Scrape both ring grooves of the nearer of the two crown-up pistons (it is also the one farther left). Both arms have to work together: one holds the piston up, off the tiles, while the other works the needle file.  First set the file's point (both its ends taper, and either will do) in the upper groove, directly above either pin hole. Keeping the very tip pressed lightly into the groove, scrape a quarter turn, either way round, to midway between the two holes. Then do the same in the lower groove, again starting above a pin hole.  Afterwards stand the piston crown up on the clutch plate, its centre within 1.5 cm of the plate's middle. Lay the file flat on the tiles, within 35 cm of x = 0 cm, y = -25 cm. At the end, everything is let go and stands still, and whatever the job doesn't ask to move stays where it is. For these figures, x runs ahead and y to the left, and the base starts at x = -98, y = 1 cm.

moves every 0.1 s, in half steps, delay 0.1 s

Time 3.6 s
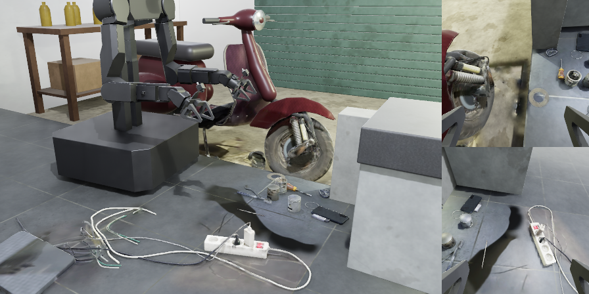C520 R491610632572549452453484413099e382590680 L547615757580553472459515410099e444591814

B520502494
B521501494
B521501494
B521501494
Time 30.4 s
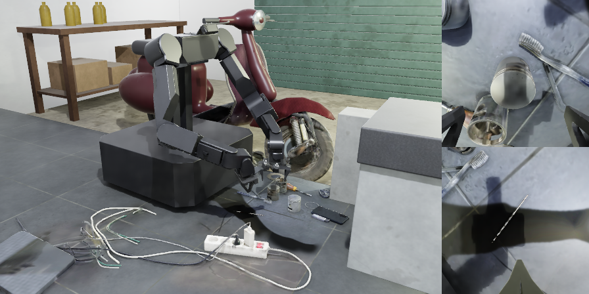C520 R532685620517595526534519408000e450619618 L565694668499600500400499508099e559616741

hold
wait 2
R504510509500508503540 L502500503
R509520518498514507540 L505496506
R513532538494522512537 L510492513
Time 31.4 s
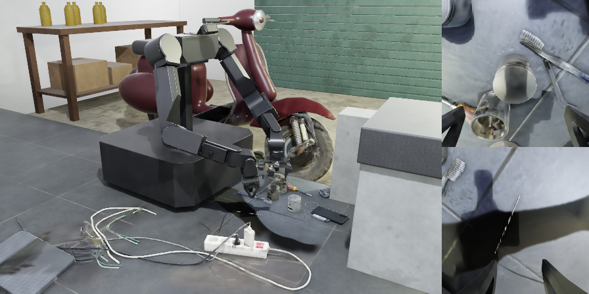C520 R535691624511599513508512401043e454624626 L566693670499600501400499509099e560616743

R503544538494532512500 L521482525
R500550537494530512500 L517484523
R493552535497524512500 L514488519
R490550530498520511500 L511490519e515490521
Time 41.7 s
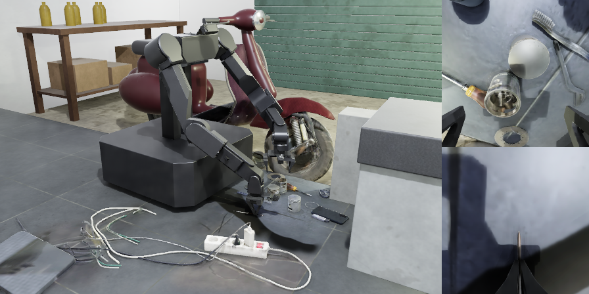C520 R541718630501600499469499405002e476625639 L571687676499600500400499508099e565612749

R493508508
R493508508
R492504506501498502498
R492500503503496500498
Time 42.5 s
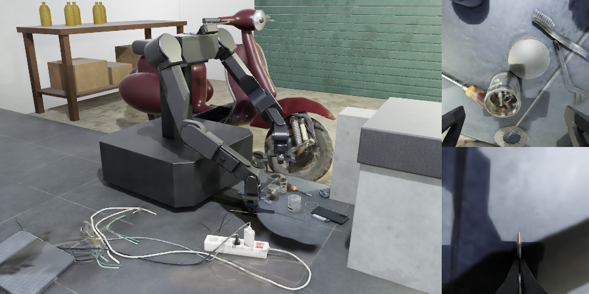C520 R536717633500600504477504403002e470626638 L571687676499600500400499508099e565612749

R515424459504470482498 L488508484
R513422463506464481498 L482510479e499500476
R506424461503464480498 L478514474e499502471
R503428460504464482498 L475514469
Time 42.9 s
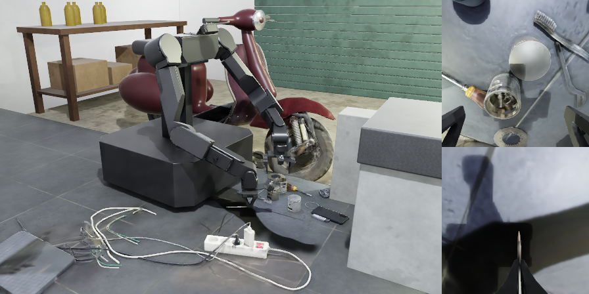C520 R534706628506599512499512401002e460626631 L570688675500600500400500507099e565611748

R501430464504464482498 L475516466
R503434463501466482498 L477518472
R510450470499480486498 L484514482
R515454469498482487498 L489514486
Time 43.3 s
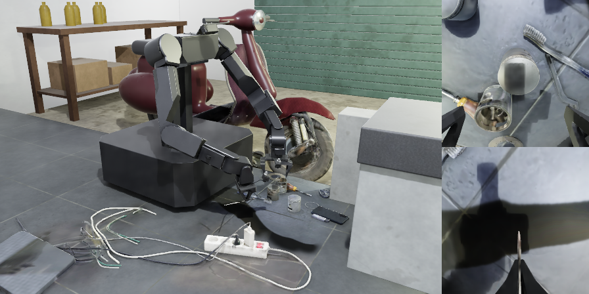C520 R530697625510598519523517404002e453623623 L567691671499600500400499508099e564612744

R519450479501476484498 L491516484
R519446469498478484498 L487516482
R518458464496488488498 L487510482
R518464474497490490498 L490508487
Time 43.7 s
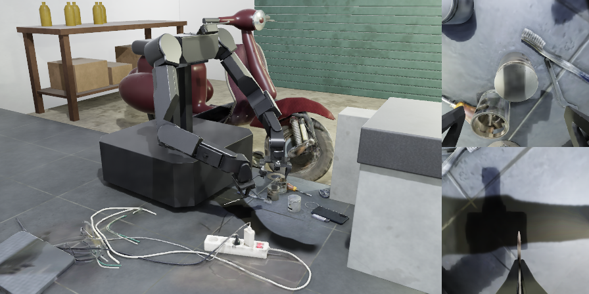C520 R529692622513596523536517408002e450620619 L566693670498600500400499507099e563613742

R518464484499486488498 L494508489
R519462479497486490498 L493508490
R517462472497488490498 L492506489
R519464476497490490498 L492506489
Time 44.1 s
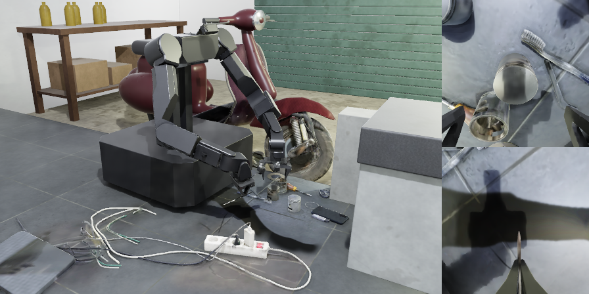C520 R528689622515595526543517412002e449618616 L565694670499600500400499507099e563613741

R516466478497490490498 L492508489
R517470482497490490498 L492508489
R519472481497494492498 L492504489
R522476483495498494498 L493502490
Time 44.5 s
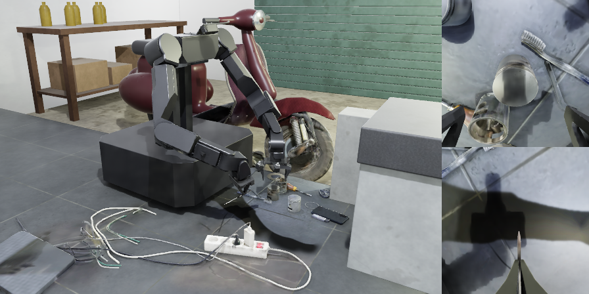C520 R527687620517595528549517414002e449617614 L565694669499600500400499507099e563613741

R522478486495498494498 L493502490
R519478486496498495498 L493502490
R519480486496498495498 L494502492
R518484487 L496502495
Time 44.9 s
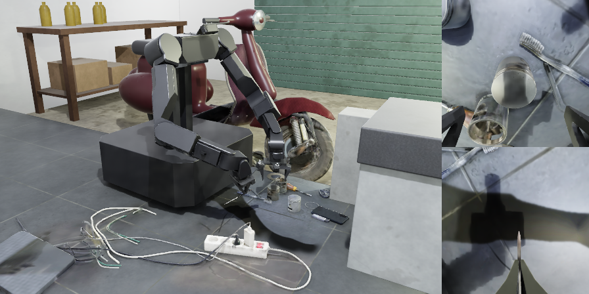C520 R529686620518595527549516414002e449616614 L565694668499600500400499508099e562613740

R507492492
hold
hold
hold
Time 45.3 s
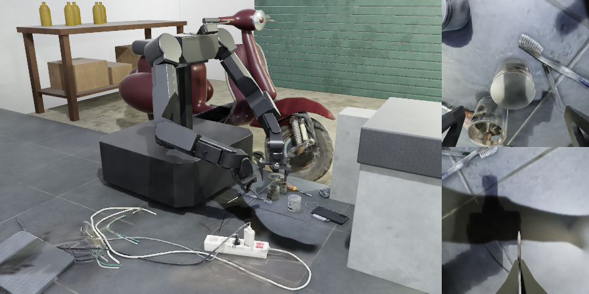C520 R530684618519595526550514414002e449615612 L565694668499600500400499508099e562613740

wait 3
R496486495501486492498 L501512502
R493468488504472485498 L504520502499502498500
R489458471500468483498 L504534505
R492456466499468481498 L503542508
R491462477499468481498 L502546506
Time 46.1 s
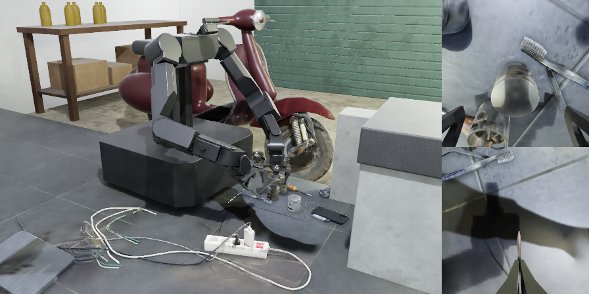C520 R528678617524591535566511426002e448611608 L565698668500600498400500509099e562614738

R491464482499468481498 L502544506
R494462485499468478498 L502536506
R495460484499470478498 L503528508
R497474490498482487498e495464469 L504518505
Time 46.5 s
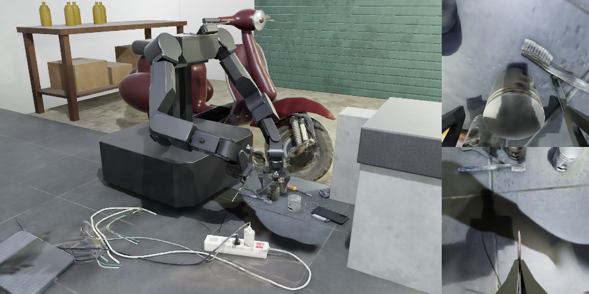C520 R527670615529586542582500443002e446605602 L565705668500600499400500509099e560614734

R498480491496484488498e497462470 L502512503
R495480496498480487498 L503510500
R496480491496480488498 L501510502
R500486493497488492498 L501506502
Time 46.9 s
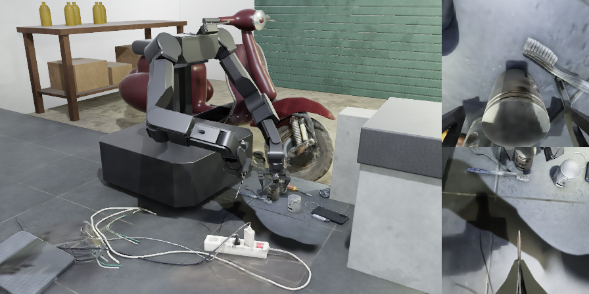C520 R526665614531583546589492454002e445598597 L565707668500600499400500509099e559614733

R501490494495492494498 L500504503
R500490497498490491498 L498504501
R496488495497488490498e499470481 L498506501
R498486491496488491498e499468481 L498506501
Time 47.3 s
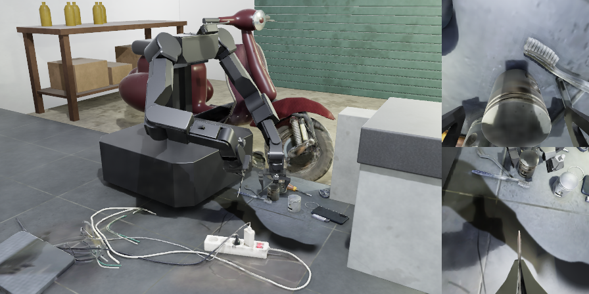C520 R526663614533581549591486461002e444594594 L565708668500600499400500508099e559614732

R495486494496486491498 L498506501
R502494496495492494498 L500504500
R499498498
hold
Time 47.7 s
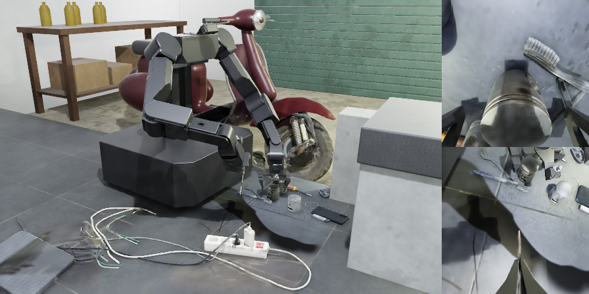C520 R525660613534579550592481467002e444590592 L565708669500600499400500508099e559614732

R502502496
R502502496
R502502496
R502502496
R502502496
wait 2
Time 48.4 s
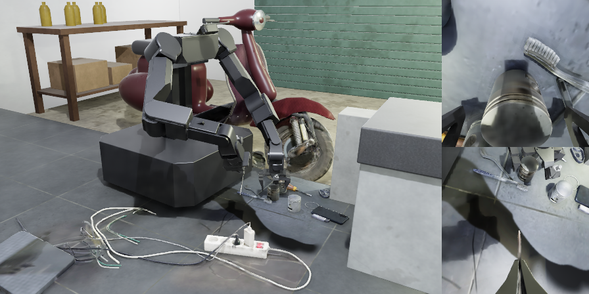C520 R525660613534580550592481467002e444590592 L565708669500600499400500508099e559614732

L498502501500500500460
L500502500500500500460
L500502500500500500460
L500502500500500500477
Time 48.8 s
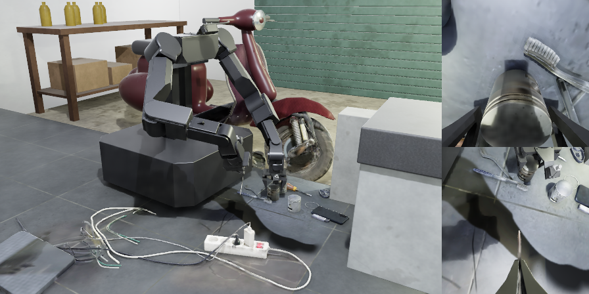C520 R525660613534580549592480467002e444590592 L565708669500600499400500509061e559614732

L500502500500500500486
L500502500500500500486
L500502500500500500486
R502490506502494496498 L500490500
R503476510501490492498 L500476500
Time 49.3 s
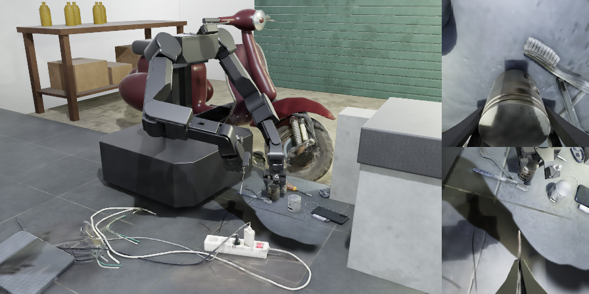C520 R525660613534580550593480468002e443590591 L565708669500600500400500509057e559614732

R506456518499484486498 L497454500495498504490
R504444522497480480498 L495436496490498507490
R507434527497476475498 L498426504485496514490
R507430532498472474498 L494420502482494516490
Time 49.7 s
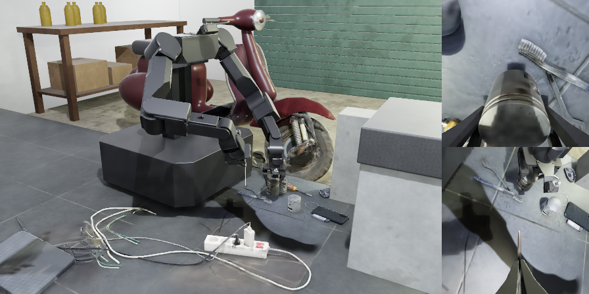C520 R527651616538576553593470478002e442586590 L565699667498600498400498509057e561613737

R508428534497472472498 L486422501479496518490
R506430535496472471498 L477430499475496521490
R503436535497472472498 L479438505478496521490
R503440535497474472498 L483442508478496521490
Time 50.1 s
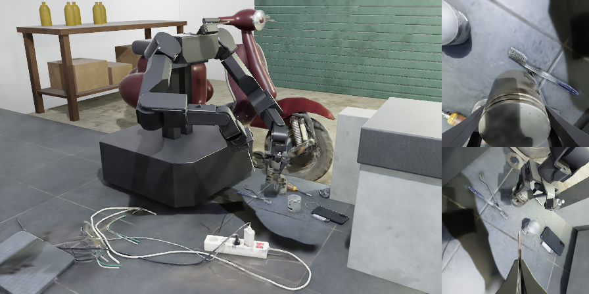C520 R530637622542569560587451495002e440581587 L562684666486598485401487507057e565612747

R508442534496476471498 L488446507478494521490
R505446534496476471498 L486450508478494521490
R505450534496476471498 L486454508480494520490
R504452532496478471498 L486454508480494520490
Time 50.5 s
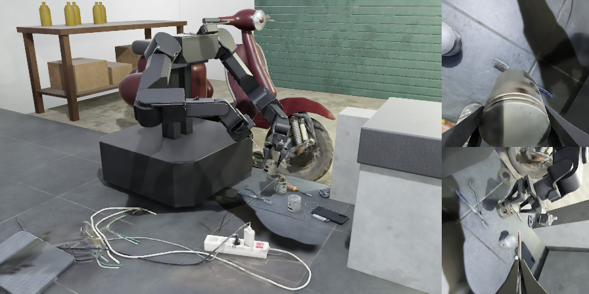C520 R533625628545561565574434511002e439577586 L560673665473592471404474507057e565612755

R505454531497478470498 L486454505480494520490
R505456531496478468498 L488456507480494520490
R507460530495482469498 L486458508478494521490
R507460530495482469498 L487460510478494521490
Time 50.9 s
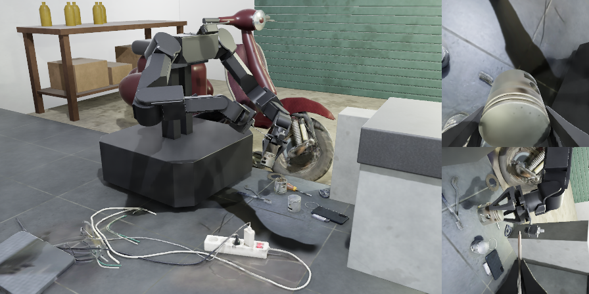C520 R535616633548553570555419523002e438576586 L556664664461582458408461509057e565612760

R507464530495482469498 L488462511481494521490
R507468530496482468498 L489462508481494521490e480514530
R508472531496482468498 L489460506480494520490e479516528
R508476531496484468498 L485462504480494520490
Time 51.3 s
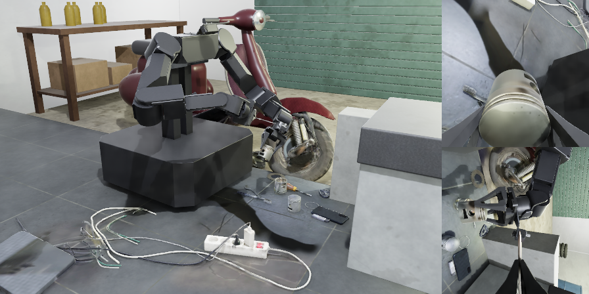C520 R538608638551545574531411533002e438577586 L554655663452569446414450512057e563613764

R508482534496486468498 L482460503480496520490
R509484538498486467498 L485460504478494521490
R510484540498486467498 L489462506478494521490
R512488536498486467498 L489464508481494521490
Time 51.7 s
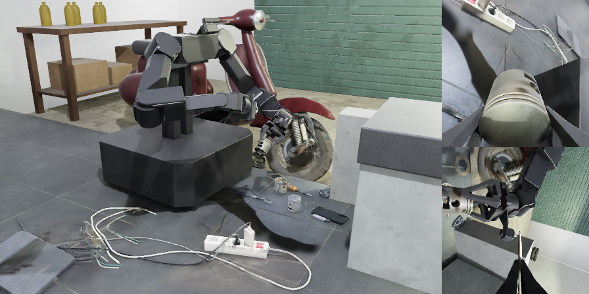C520 R540603642553536576505408540002e439579587 L551647662445553436422441518057e560615767

R513492535498488467498 L489464506481494519490
R515496531496490468498 L486460505480494520490
R515502526497492470498 L484460505478494521490
R518502524498492467498 L482460503478496521490
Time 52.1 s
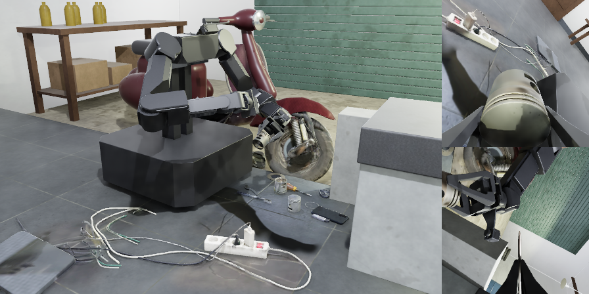C520 R542599649554526580477413544002e441584589 L548640661441537428430433524057e557616769

R518506524498494467498 L484460502479496523490
R519510523497496470498 L483456498478494521490
R517512522497496470498 L477452492478494521490
R517514520499496471498 L472452493480496520490
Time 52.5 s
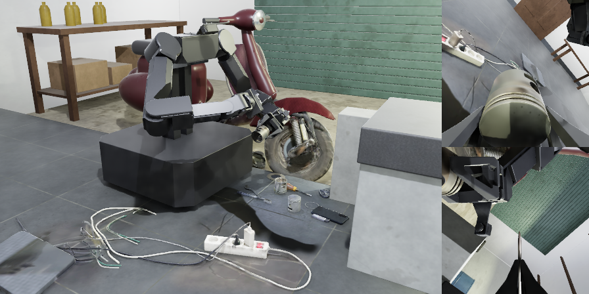C520 R545598654554517582453425546002e445589591 L547632661440519423438428530057e555618771

R514514512501500482498 L480464497485498514490
R512514506502502489498 L486470498487498510490
R506512505500500490498 L489472498490498510490
R506512508501500492498 L486472498492498509490
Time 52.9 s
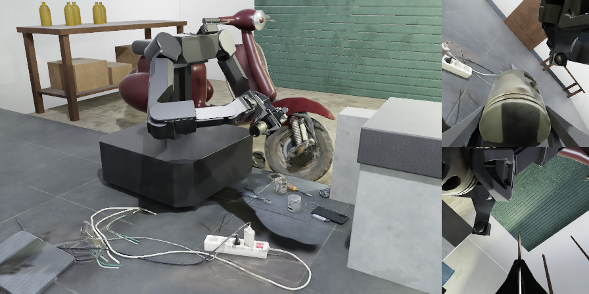C520 R548598656555511583442434547002e448594594 L544626659440509421443426535057e552620770

R506512508502500493498 L488474497492498506490
R505512506502500493498 L489476498492498506490
R506512505501502494498 L490480500493498508490
R504512505502502496498 L490480500493498508490
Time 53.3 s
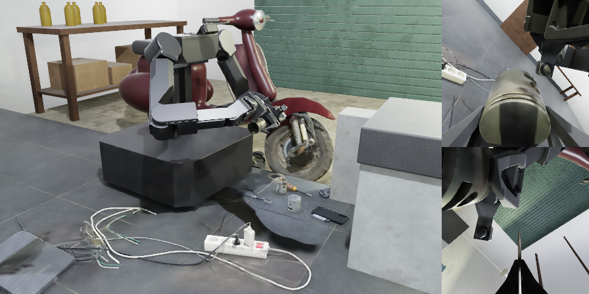C520 R549599657555508583437439548002e449595595 L542623658440505420445426537057e551621769

R503510508504500495498 L490480500493498508490
R504510505 L493482500495500506490
R502510503 L495488504495500504490
R500508500 L496492505
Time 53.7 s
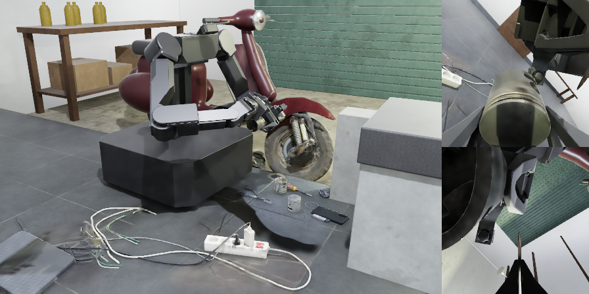C520 R549599658555506583435441547002e449596596 L541621657440502420446425539057e551621769

R500508500 L498494504
R500508500 L498494504
R500508503 L498494504
R501504502 L496496505
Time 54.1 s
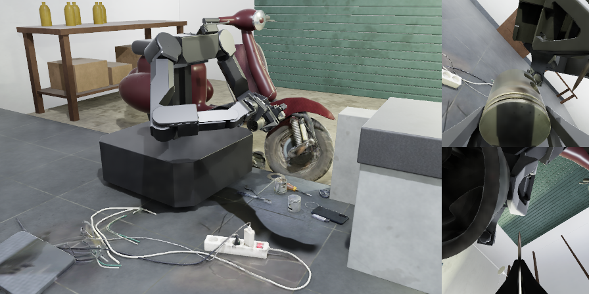C520 R549600658555506583435440547002e449597596 L542620657440502420446425539057e551621769

L497498502
hold
hold
hold
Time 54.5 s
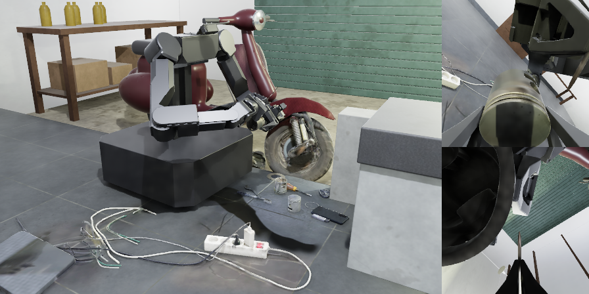C520 R549600658555506583435440547002e449597597 L541620658440501420447425539057e550622770

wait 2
R498506501498500497498
R500510503
R500514503496500495498
R500514503498500494498
R501512502
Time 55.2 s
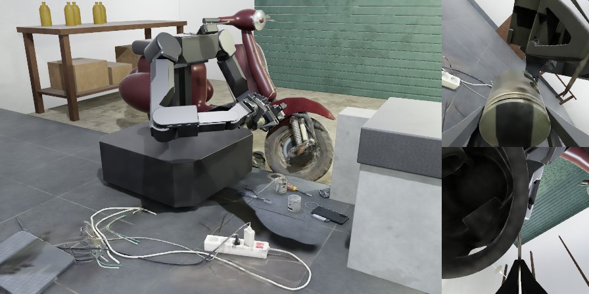C520 R549601659555505583433443548002e449598597 L541620658440500420447425539057e550622769

R502514499
R502512499
R502512499
R502510499
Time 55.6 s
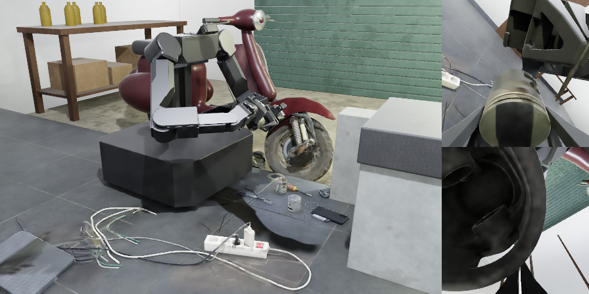C520 R549602659555504583433443548002e449599598 L541620658440500420447425539057e550622769

R500510500
R500510500
R501510502
R501510502
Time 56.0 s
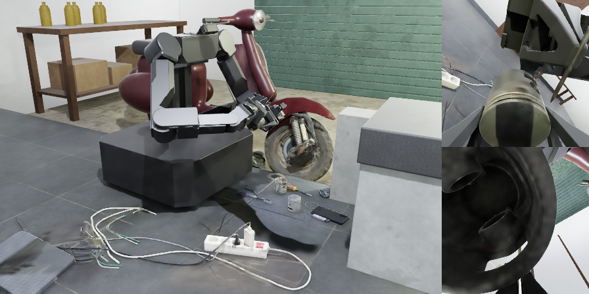C520 R549603658555504583433443548002e449599598 L541620658440500420447425539057e550622769

R501510502
R498508501
R498506501
R498506501
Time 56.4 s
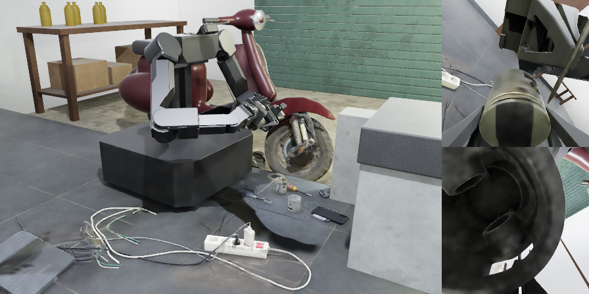C520 R550604658555504583433443548002e450600598 L541620658440500420447425539057e550622769

R498506501
R498506501
R498504501
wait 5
R499504498
R499506498
R499506498
R498506501
R500506500
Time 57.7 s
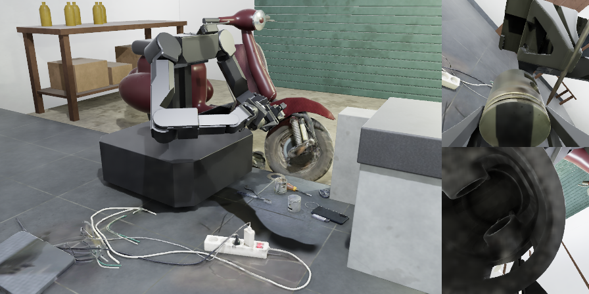C520 R550604659555504583433444548002e450600598 L541620658440500420447425539057e550622769

R500506500
R500508497
R500510497
R502510496
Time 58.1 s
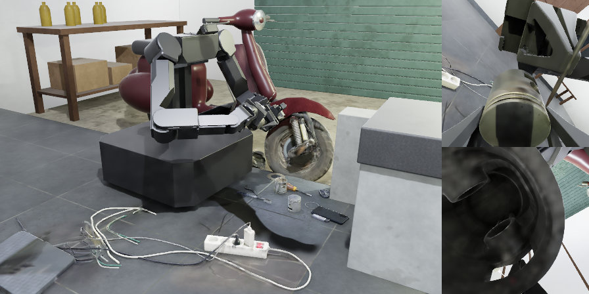C520 R549604659555504583433444548002e449600598 L541620658440500420447425539057e550622769

R502510499
R502510499
R502508499
R503508498
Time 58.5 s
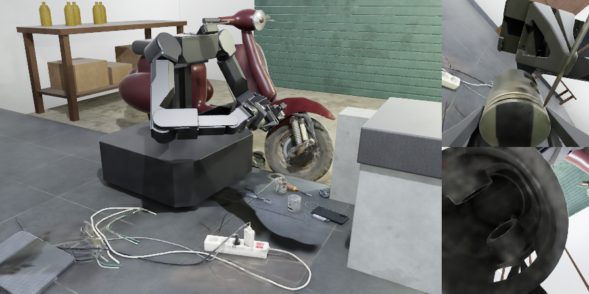C520 R549605659556504583432444548002e449600598 L541620658440500420447425539057e550622769

R502508499
R503508498
R502506499
R502506499
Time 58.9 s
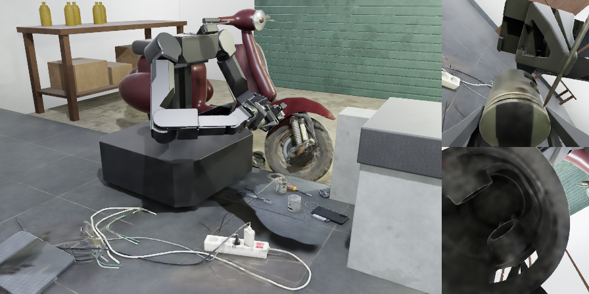C520 R549605659555503583432444548002e449600598 L541620658440500420447425539057e550622769

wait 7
R500504500
R502504499500500503498
R503504498502500506498
R505504496506500508498
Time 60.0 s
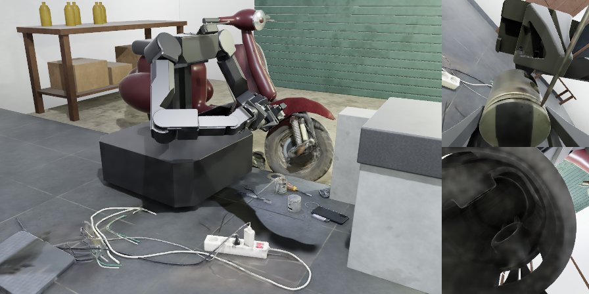C520 R550606658556504583433443548002e449600599 L541620658440500420447425539057e550622769

R506508495508500511498
R508510494510500513498
R510508493508500514498
R510510490508500514498
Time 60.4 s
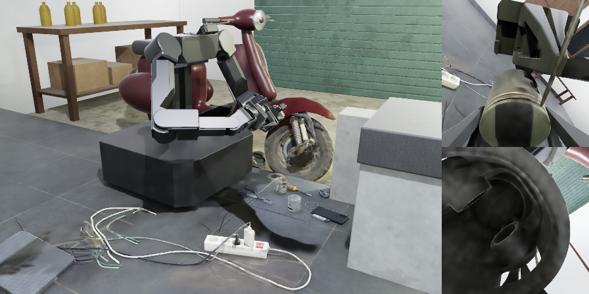C520 R550606658555503583437436544002e450600599 L541620658440500420447425539057e550622770

R510510490508500514498
R510512490508502514498
R508512491507502512498
R510512493510500513498
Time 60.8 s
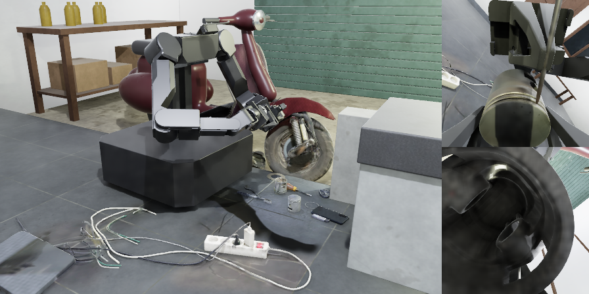C520 R551607657555503584443429540002e451600598 L541620658440500420447425539057e550622770

R510512493510500513498
R510514493508500514498
R508514494508500514498
R508514494508500514498
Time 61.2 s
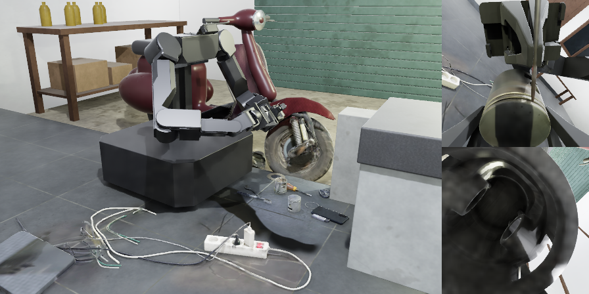C520 R553608656554502584449422535002e452600598 L541620658440500420447425539057e550622770

R508514494508500514498
R506514495508500514498
R506514495508500514498
R505514496510500513498
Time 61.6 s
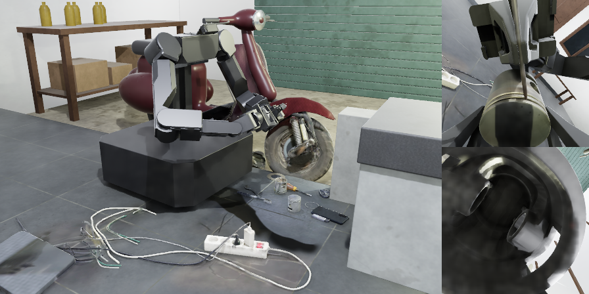C520 R554609655555502584456416531002e453600598 L541620658440500420447425539057e550622770

R505514496510500513498
R505514496508500514498
R505514496508500514498
R505516496508498514498
